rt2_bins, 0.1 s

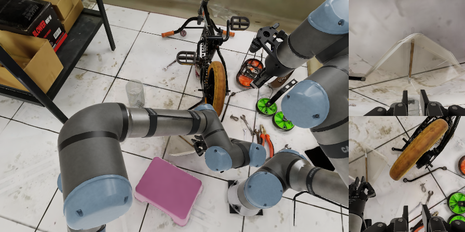R 301 -266 421, 21 13 -97, 74 -67 7, 21. L 213 -102 112, 42 56 -71, -80 61 0, 20. Camera -137 -13 978, 47 1 -88, 6 -100 2

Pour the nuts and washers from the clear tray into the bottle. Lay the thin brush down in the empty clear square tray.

1 128 128 128 128 128 128 191 128 128 128 128 128 128 199
